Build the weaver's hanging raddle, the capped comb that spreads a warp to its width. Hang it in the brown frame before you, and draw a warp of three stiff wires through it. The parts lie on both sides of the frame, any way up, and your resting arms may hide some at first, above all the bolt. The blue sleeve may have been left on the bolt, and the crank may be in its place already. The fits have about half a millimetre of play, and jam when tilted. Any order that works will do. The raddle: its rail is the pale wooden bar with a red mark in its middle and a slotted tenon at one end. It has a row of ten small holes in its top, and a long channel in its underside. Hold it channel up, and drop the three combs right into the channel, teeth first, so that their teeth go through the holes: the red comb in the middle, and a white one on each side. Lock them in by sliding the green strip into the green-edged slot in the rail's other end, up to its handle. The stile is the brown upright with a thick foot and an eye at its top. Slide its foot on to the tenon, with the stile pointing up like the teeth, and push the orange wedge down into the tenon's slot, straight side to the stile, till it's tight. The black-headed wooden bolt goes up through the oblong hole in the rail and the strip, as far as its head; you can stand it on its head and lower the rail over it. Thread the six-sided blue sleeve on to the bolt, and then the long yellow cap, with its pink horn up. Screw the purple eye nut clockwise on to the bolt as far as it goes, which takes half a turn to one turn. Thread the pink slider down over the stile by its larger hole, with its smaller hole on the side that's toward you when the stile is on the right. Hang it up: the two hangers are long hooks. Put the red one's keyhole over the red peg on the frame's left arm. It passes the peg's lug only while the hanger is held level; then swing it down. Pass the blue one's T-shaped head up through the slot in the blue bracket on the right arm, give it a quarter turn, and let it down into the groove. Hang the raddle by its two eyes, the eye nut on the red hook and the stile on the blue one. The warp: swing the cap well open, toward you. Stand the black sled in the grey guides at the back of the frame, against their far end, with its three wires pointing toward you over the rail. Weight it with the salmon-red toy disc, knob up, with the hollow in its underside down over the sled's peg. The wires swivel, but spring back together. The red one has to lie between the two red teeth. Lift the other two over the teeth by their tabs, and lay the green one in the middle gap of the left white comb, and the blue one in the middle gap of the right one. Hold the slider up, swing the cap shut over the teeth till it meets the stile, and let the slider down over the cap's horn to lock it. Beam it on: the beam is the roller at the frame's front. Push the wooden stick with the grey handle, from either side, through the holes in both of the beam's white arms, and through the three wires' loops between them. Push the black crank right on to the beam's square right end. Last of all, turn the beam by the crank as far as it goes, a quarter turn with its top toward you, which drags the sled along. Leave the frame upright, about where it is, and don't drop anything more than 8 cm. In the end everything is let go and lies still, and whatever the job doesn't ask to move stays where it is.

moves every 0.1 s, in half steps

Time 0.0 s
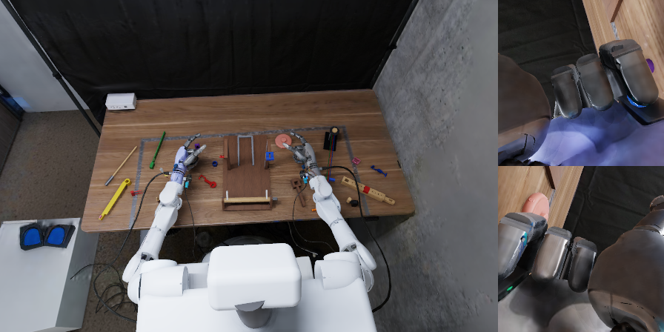C560 R542790455409502542461457419094e590759312 L448782448589483542470547583094e408760305

R521470487 L483470485
R541438476 L463440470
R555414471502498498500 L452418462502502504500
R550410468504496496500 L456416460504504506500
R548408468507488484492 L456422460507508518494
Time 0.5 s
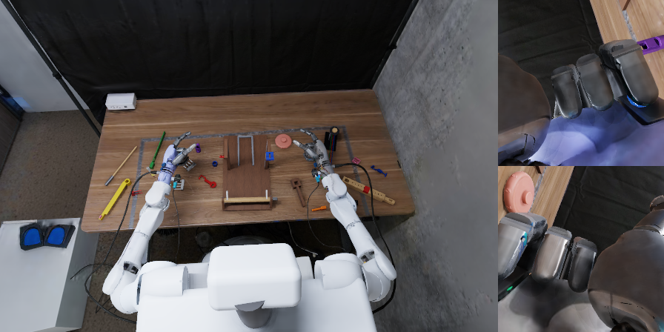C560 R553774448408505539462458417092e602752305 L439768440591487540470546584092e396753296

R546404468507478474492 L454430460509512530494
R549408472509476470492 L452434462508516534493
R549418474511478471495 L454436462506516534495
R545436472513478473493 L454442462506516532492
R545442474513478473495 L454444462506518532494
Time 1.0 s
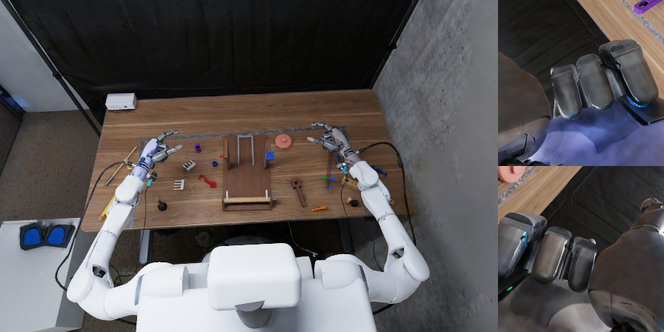C560 R564754440406526521473475407076e617736303 L427753429596513526471532590078e381736290

R549456476513480471492 L454450462506518532492
R549460476515482471494 L452452462508518532494
R545468476515482471493 L452464464508518532491
R543474476516482469500 L452472466508518532493
R541478478516482469493 L454480466508516532491e494486494
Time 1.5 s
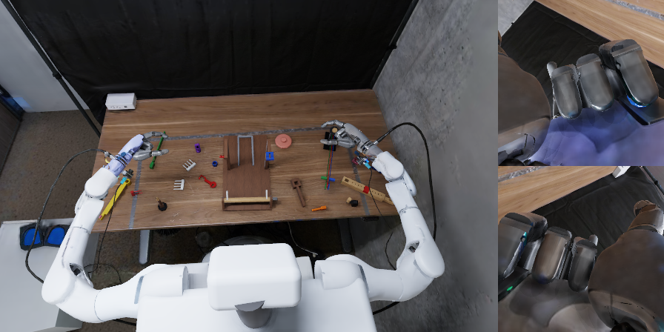C560 R573747434412547510485492402063e622726304 L418744420592537512480519596063e374722288

R541480478515482471495 L456484466510516533494e500500494
R537486476517484471494e500496510 L457486470513514529493
R535492476518484469500e500500508 L457490472515514531495
R531494475517486471500 L461502472514514533500
R531494477519486471500 L463506472517512531500e504512500
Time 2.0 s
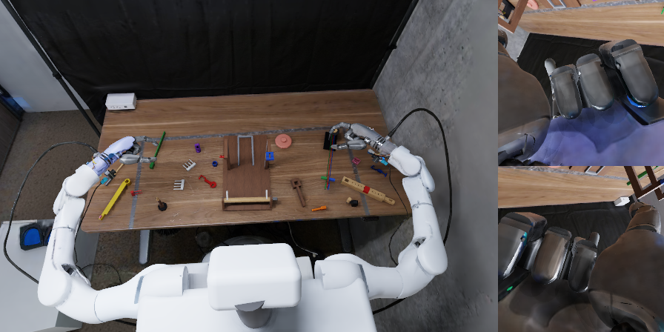C560 R582745426429570505502510401053e623723306 L408744411577564505492503600052e373720287

R527504471518486469500 L465512474517510531500e506522496
R525510471518486469500 L467506476519510531500
R520514469518488469500e501504488 L469504478519508531500
R518520469518490467500e501512478 L469512476519508531500
R510516468517492473500 L475514479517506527500
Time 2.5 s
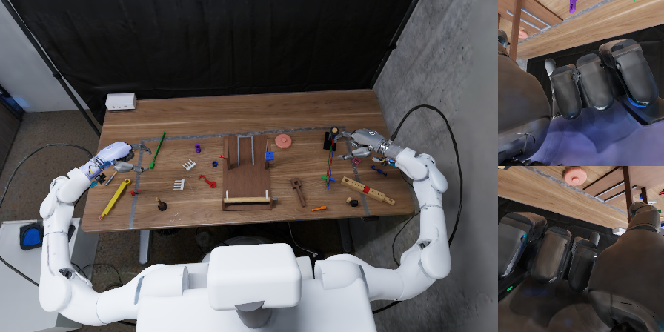C560 R587750418451586510518522404053e624722304 L400748404556582510502487599052e374722285

R503510474513492479500 L479510485513504521500e507518488
R501512478509494482500 L487506489511504515500e506518490
R501508484509496486500 L492500494510502510500
R498502492504498494500e496516490 L490498494510502510500
Re496514498 L490504492507502512500
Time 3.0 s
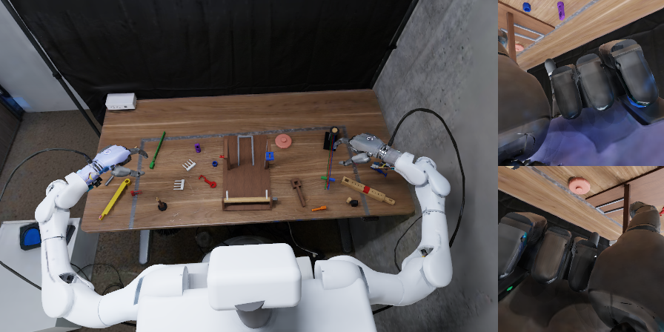C560 R587753414461591514525525406053e624723300 L397750402546588515507480598052e375724283

R500496502 L490506492507502512500
R500496502 L492504492507502512500
L492504492508502510500
L496502494506502506500
hold
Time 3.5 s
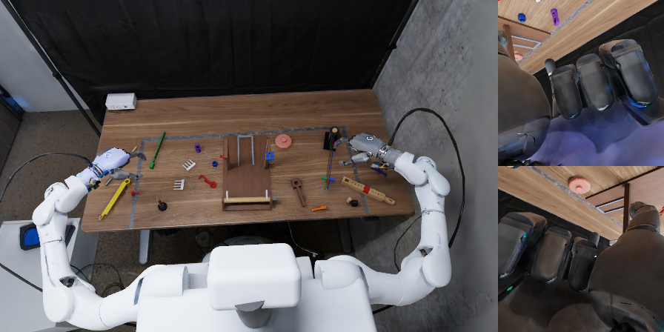C560 R587752414461591514525525406053e624723300 L395752400537591520510475596052e376727281

hold
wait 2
L492528500496492494494
L484558501493484488494
L482578501489480483500
L490550502492488490500
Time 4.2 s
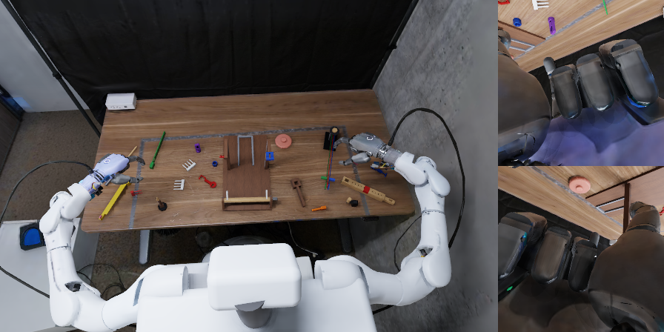C560 R587752414461591514525525406053e624724300 L392762400542589520499478598045e378731278

L492546490490488492494
L489554479488484489494
L489572471485482489500
L493542484490488494500
L501536476492490498493
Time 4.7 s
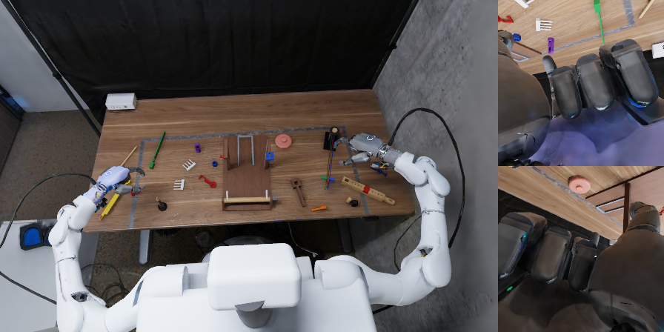C560 R587752414461591514525525406053e624724300 L390775396546587517486488598037e382736271

L504544464490486498492
L506560454486482497500
L505536470492488498500
L511536479496488498500
L511552481496484500500
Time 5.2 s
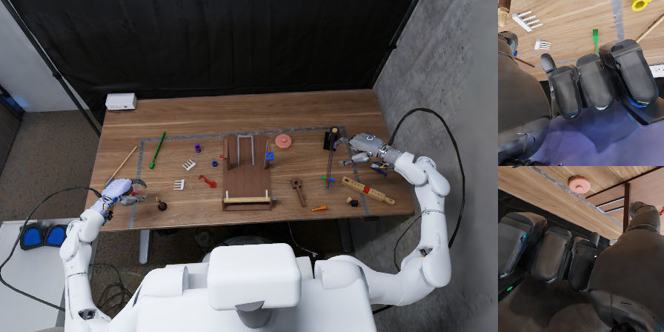C560 R587752414461591514525525406053e624724300 L391786388545588517473495596032e388740260

L517566475494482498500
L519544483496488498500
L516538491496490496500
L512536499498490496500
L512540499498492496500
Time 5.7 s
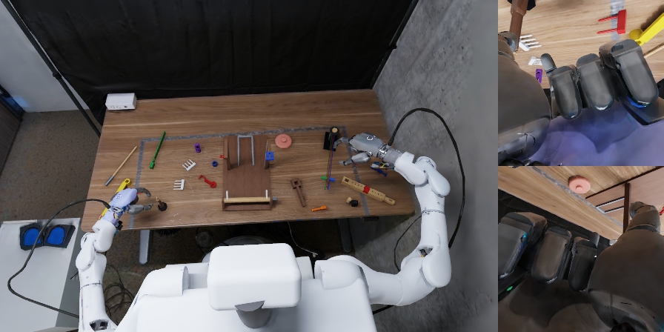C560 R587752414461591514525525406053e624724300 L394798385545587520462498593032e394744254

L512532499498494498500
L508526500498494498500
L508520500500494498500
L506516500
L506516500500496498500
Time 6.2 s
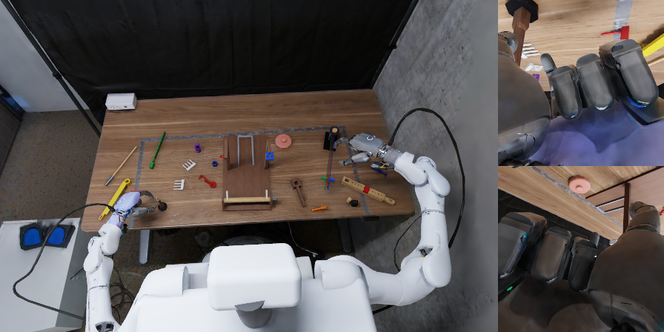C560 R587752414461591514525525406053e624724300 L395803385545587522458499591032e397747253

L504516500
L506518500498496498500
L504512500
L504506500
hold
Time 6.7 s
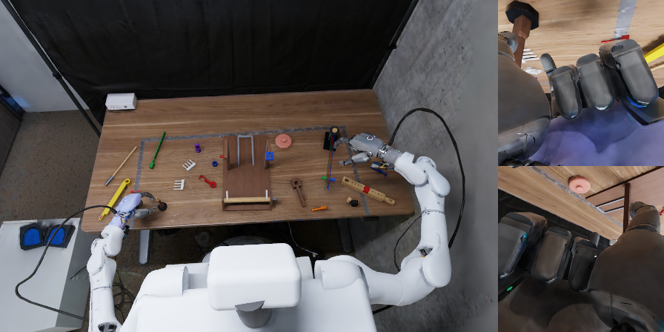C560 R587752414461591514525525406053e624724300 L396806385545587522456500590032e399748253

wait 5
L508514504
L516528507500504500500
L514524503
L510522502498504500500
L510520506
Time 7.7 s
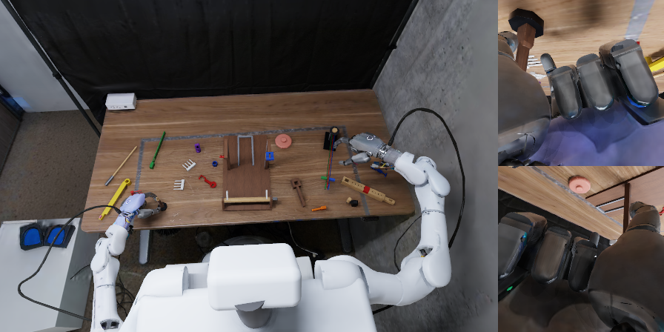C560 R587752414461591514525525406053e624724300 L398810386545587521458500591032e399749255

L512520505500504500500
L510516502
L506514502
L506514502498504500500
L508514502
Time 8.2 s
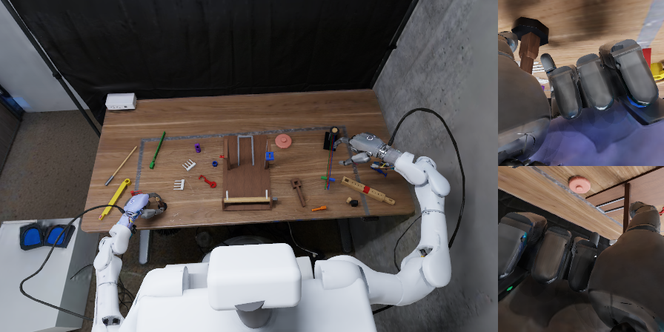C560 R587752414461591514525525406053e624724300 L401814387546587520460500592032e399750257

L506508502500502500488
L508504502500500500488
L504502502
hold
hold
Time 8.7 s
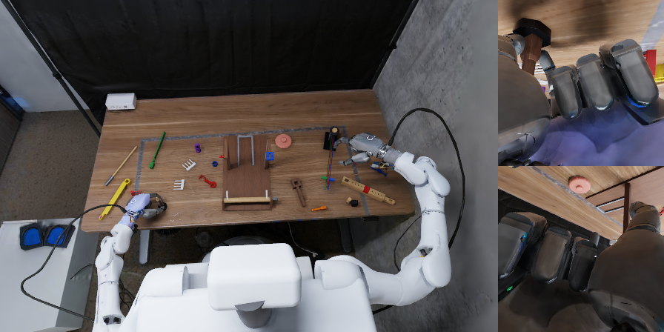C560 R587752414461591514525525406053e624724300 L402815388546587520460500592019e399751258

hold
L500500500500500500481
L500500500500500500481
L500500498500500500492
L500500498500500500492
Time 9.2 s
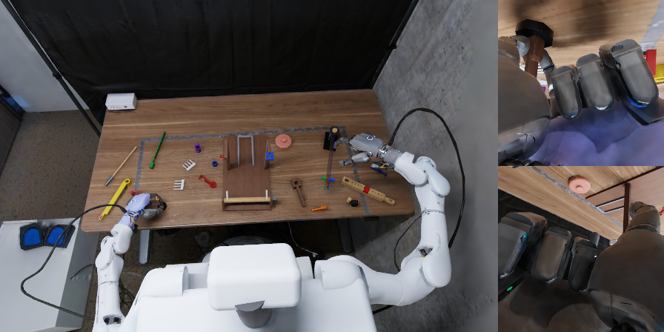C560 R587752414461591514525525406053e624724300 L402815388546587520460500592010e399750258

L500500500500500500492
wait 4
L498486498
L498470498
L498460502
L496458502
L496474500
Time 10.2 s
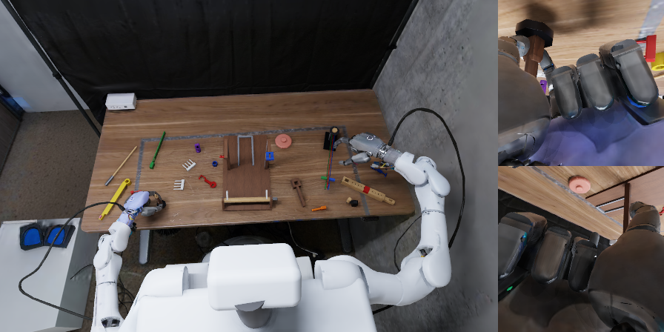C560 R587752414461591514525525406053e624724300 L402809388546586519460501592010e399749256

L496488500
hold
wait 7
L528496509498504500492
L557494517498508500492
L575490522500512498492
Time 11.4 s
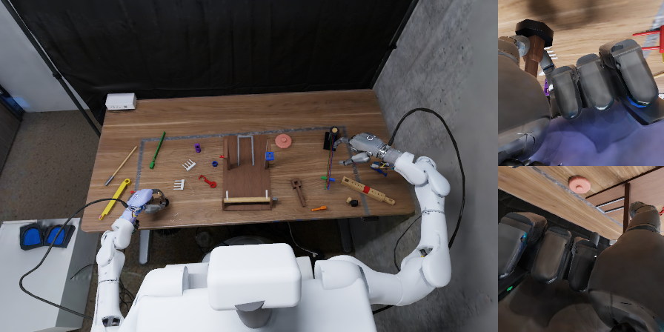C560 R587752414461591514525525406053e624724300 L408807390547587517463501593010e399750257

L577490522500510498492
L575492522500510500492
L575490522500510500492
L573492522500510498492
L575492524500510498492
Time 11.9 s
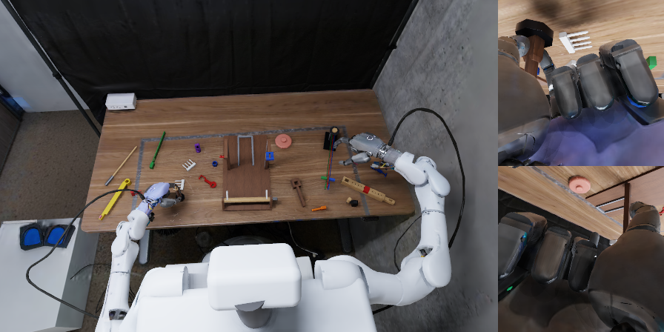C560 R587752414461591514525525406053e624724300 L423805394548587513470502595010e400752261

L575494524500510500492
L575496524502510500492
L577496526502508498492
L575498524502508498492
L577500524502508498492
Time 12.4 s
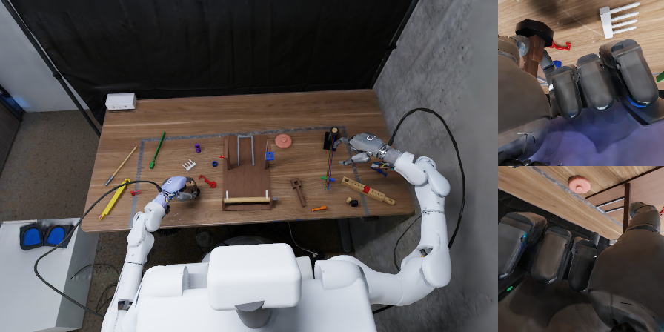C560 R587752414461591514525525406053e624724300 L440804400548587511477501597010e402756268

L577502524502508498492
L575502524502508498492
L575504524502508498492
L573508524502508498492
L569508521502508500492
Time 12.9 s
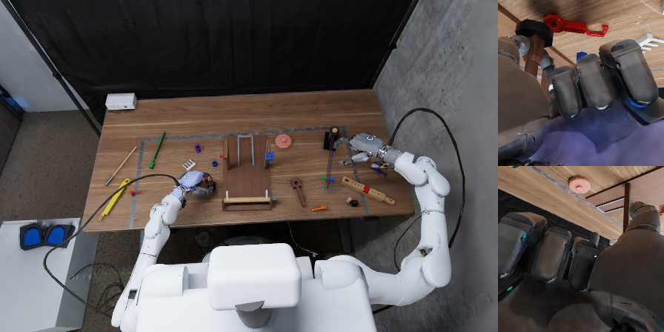C560 R587752414461591514525525406053e624724300 L459805407549586509483499599010e407761276

L545506514
L539504512500504498492
L535506512e503504522
L535506512502504500492e503504520
L530506507
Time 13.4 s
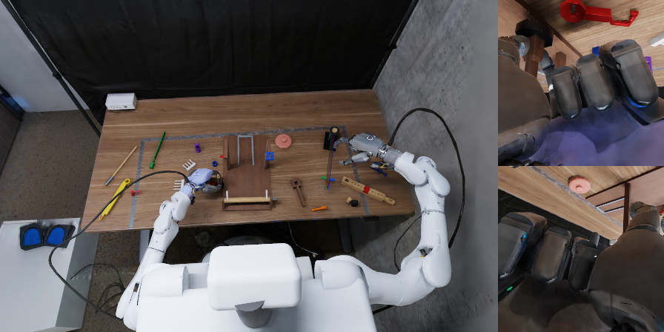C560 R587752414461591514525525406053e624724300 L467806410550586509486498599010e408762281

L526506505500504500492
L522504505
L518504507
L520502505
L520502505500502498492
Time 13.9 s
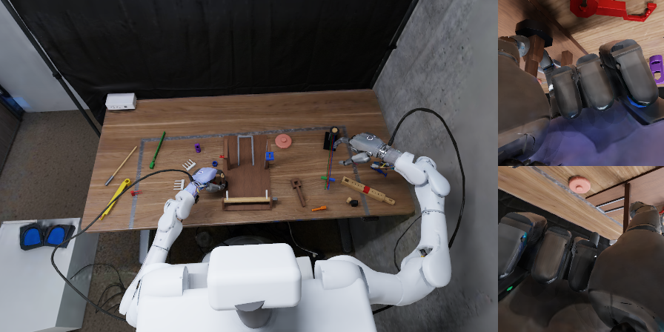C560 R587752414461591514525525406053e624724300 L471807411550586508488498599010e410763283

L518502505
L512502503
L508500502
L504500502
L504500500
L506500500
L504500500
L504500500
L504500500
L504500500
L504500500
L504500500
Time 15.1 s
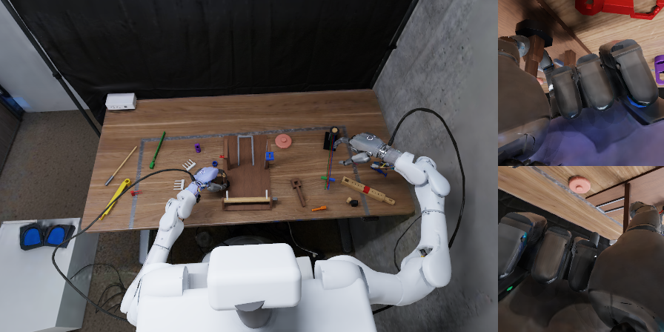C560 R587752414461591514525525406053e624724300 L473807411550586507488498599010e411764284

hold
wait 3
L500508500500502502492
L500516500
L500518500
L498518500
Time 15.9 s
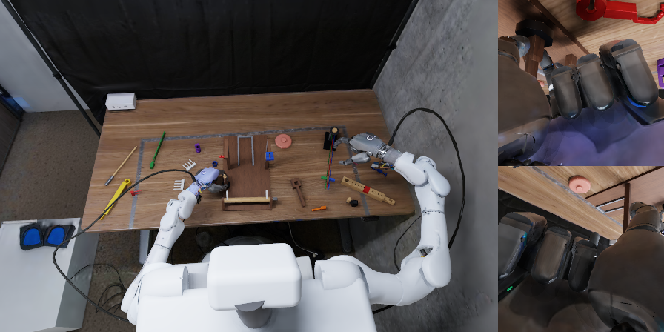C560 R587752414461591514525525406053e624724300 L473810412550586507489498599010e411764285

L498516500502500500492
L498514500
L500516498
L500510496
L500504498
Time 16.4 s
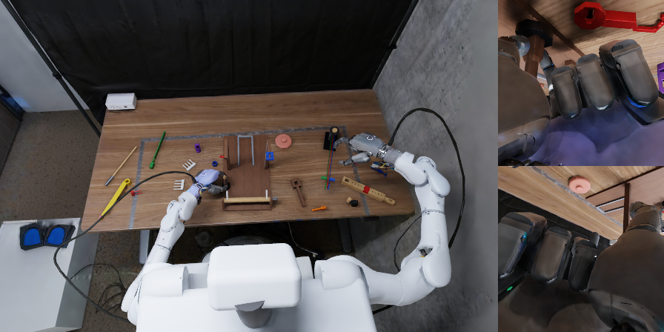C560 R587752414461591514525525406053e624724300 L473812412550586508489497599010e411764285

hold
hold
L500502498500500500514
L500502498500500500508
hold
hold
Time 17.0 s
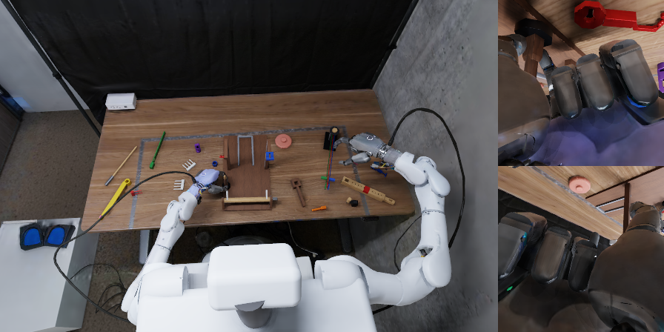C560 R587752414461591514525525406053e624724300 L473812412550586508489497599015e411764285

hold
hold
L496502498500500502510
L494500498500500502510
L494498498500500500505
L494498500
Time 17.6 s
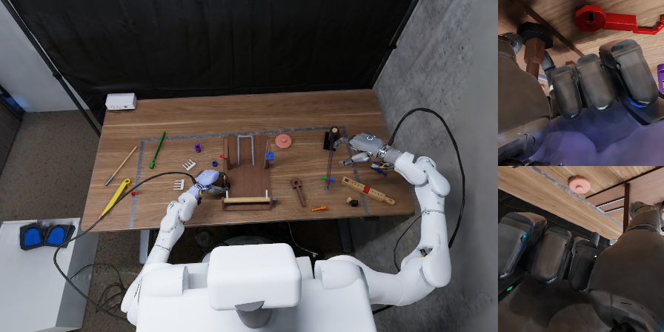C560 R587752414461591514525525406053e624724300 L473813411550586508489497599023e411764284

L496498502
L496498502
L496498502
L496498502
L496498502
L496498502
L496498502
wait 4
R526516499490504506500 L494490500
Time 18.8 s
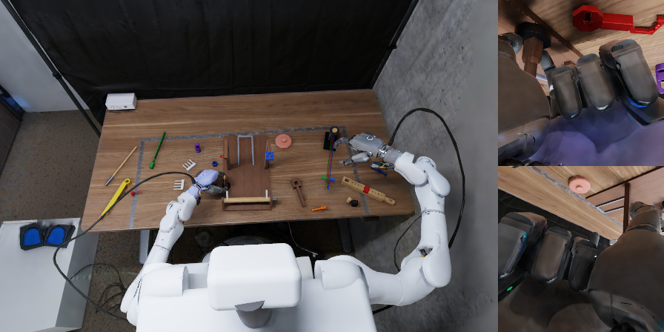C560 R588752414460591513524525406053e624723300 L472812411550586508489497599023e411764284

R550532500480508509500 L488478497
R558540501478510509500 L486474499
R552546501482512507500 L486476499
R552552503484516505500 L486478497
R554556503484518505500 L486476497
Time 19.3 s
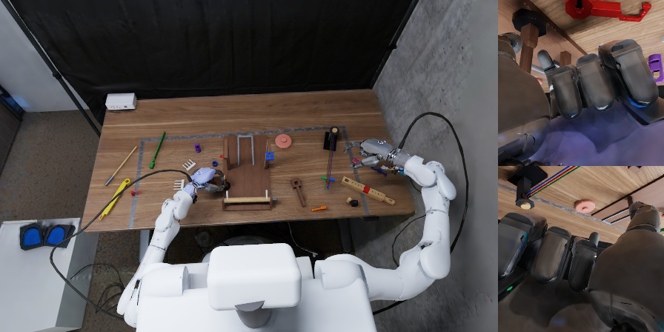C560 R601763415455589503513510401053e623723304 L469806411550586508489497599023e409763283

R536538502490512506500e492520510 L490484500
R534540500492512504495e492520500 L496492500
R542546500492518502495
R550552498490522502500
R532538496494514502500
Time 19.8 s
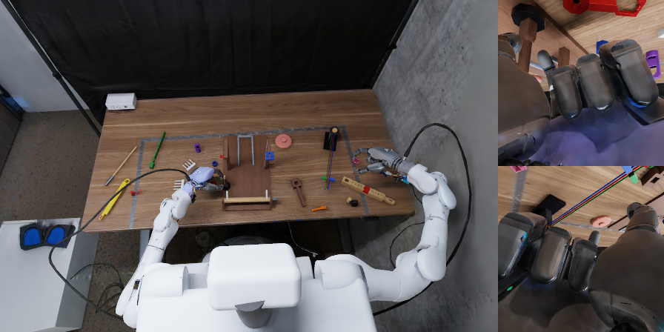C560 R610774414453588503499502400048e622727303 L468805410550586508489497599023e408762283

R534538494496514500500
R542546494496518498500
R551560488492522496500
R532540492494516498500
R531534487496514496500
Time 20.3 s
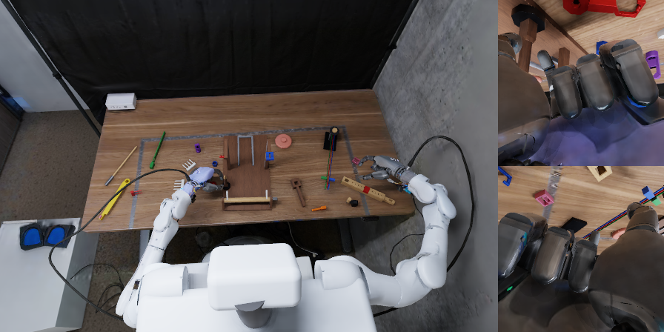C560 R620785413455589506484498401048e622728298 L468805410550586508489497599023e408762283

R541540486498518492500
R549554478496520492500
R529536483496512496500
R533530484496514494500
R543536480498518490500
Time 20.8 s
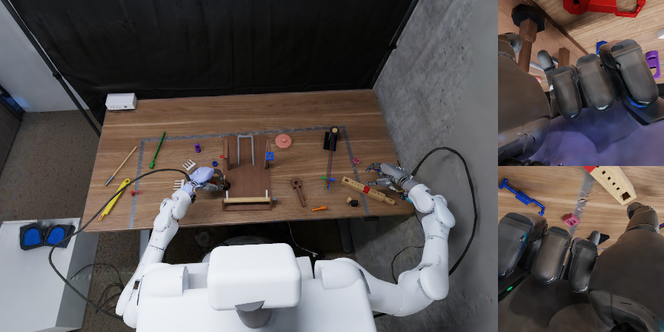C560 R628794410461592509471498404048e622729291 L468805410550586508489497599023e408762283

R547544472497518488500
R531532477496512492500
R525518483498510492500
R525518483500510492500
R525520483500508492500
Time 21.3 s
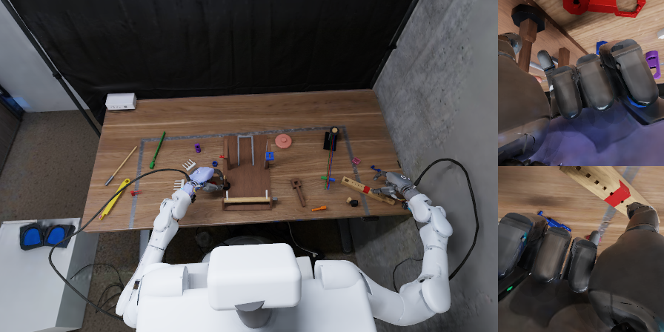C560 R638803404471595512458499409048e621730283 L468805410550586508489497599023e408762283

R521516485498506494500
R517510489498506496500
R512508493500506496500
R510508492
R510506492500502496500
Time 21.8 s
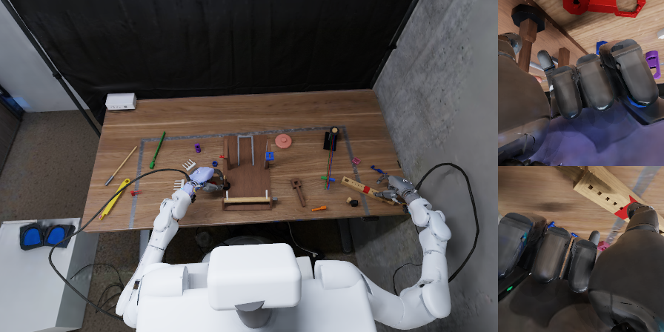C560 R642805402475596513455500411048e621731280 L468805410550586508489497599023e408762283

R512508493498504496500
R510508492
R506504494500502498500
R504502498
hold
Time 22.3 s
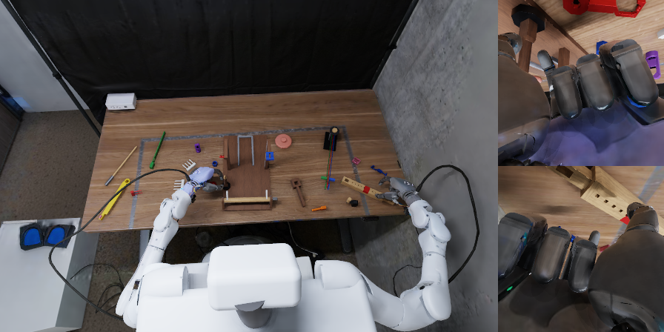C560 R644807401477597513453500412048e621731279 L468805410550586508489497599023e408762283

hold
hold
R496516502
R492530502
R494528498
R494526500
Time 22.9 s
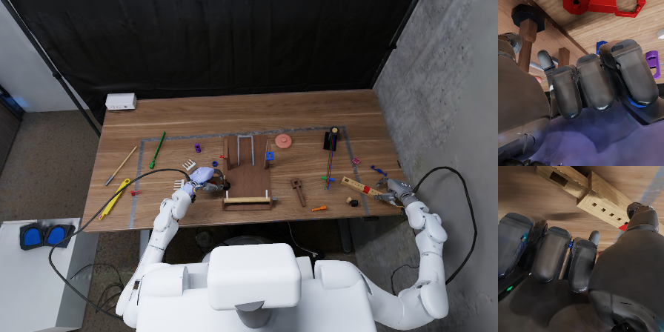C560 R643811401478597513453501412048e620732280 L468805410550586508489497599023e408762283

R496522502
R494524500
R496520500
R496516502
R496516500
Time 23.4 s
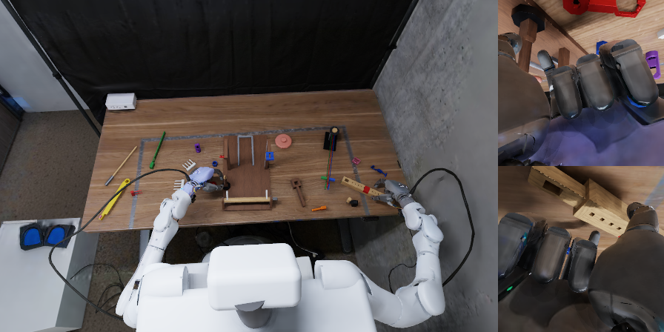C560 R642815402478597513453501412048e619734281 L468805410550586508489497599023e408762283

R496516500
R494510500498500500488
R494504502500500500488
R496500502
hold
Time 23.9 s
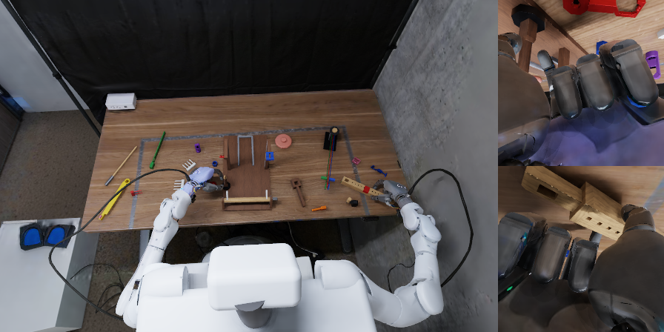C560 R641816402478597513452501412034e619735282 L468805410550586508489497599023e408762283

hold
hold
R498502500500500500466
R498502500500500500466
R500502500498500500476
R500502500498500500476
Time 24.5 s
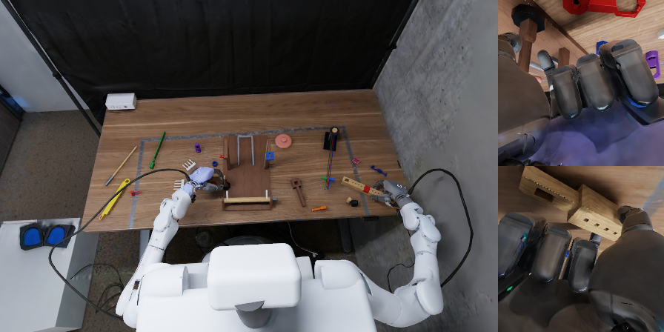C560 R641816402478597513452501412026e619735282 L468805410550586508489497599023e408762283

R500502500500500500476
hold
hold
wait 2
R500486498
R500472498
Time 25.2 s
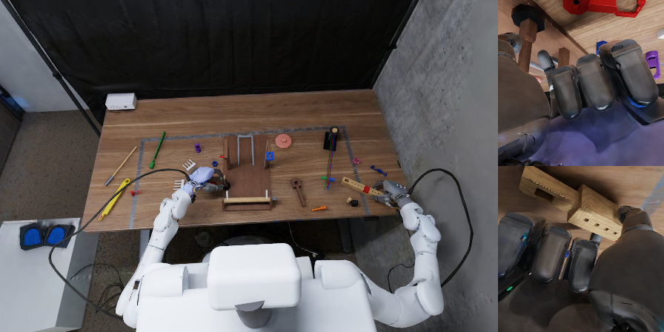C560 R640816402478597512453500412026e619735281 L468805410550586508489497599023e408762283

R500458502
R502452506
R502468506
R502484504
R502494502
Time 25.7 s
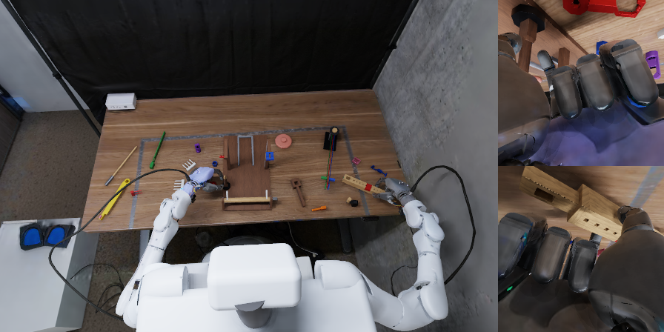C560 R640810402478597512453500412026e620732279 L468805410550586508489497599023e408762283

R502494502
R502494504
R502494504
R502494504
R502494504
R502494504
R502494502
R502496502
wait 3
R485476485495502512490
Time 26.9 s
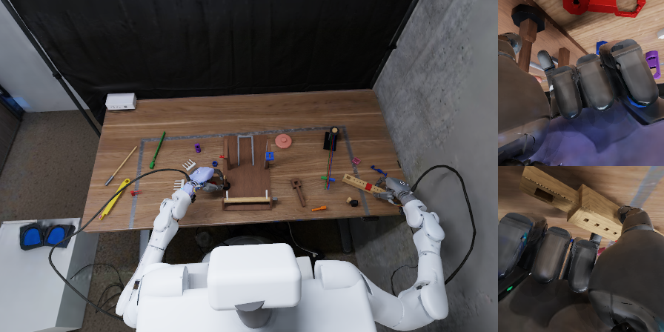C560 R640809401476596512452499412026e620732278 L468805410550586508489497599023e408762283

R471456471489504521490
R469448468491504522490
R467446470491502522490
R465446468487502521490
R469446472489502519490
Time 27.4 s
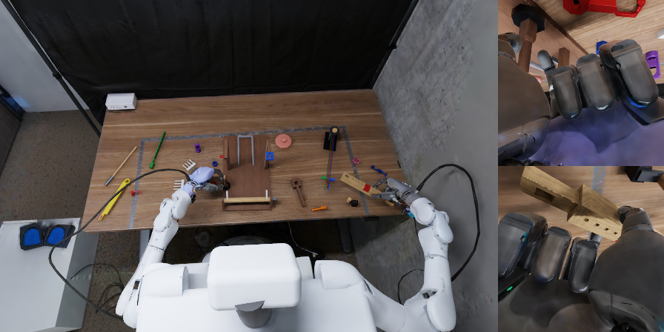C560 R632796394457590503452480415026e621728272 L468805410550586508489497599023e408762283

R467446472489502521490
R465446468485504521490
R469448472487502519490
R467446474487502519490
R465446472485502521490
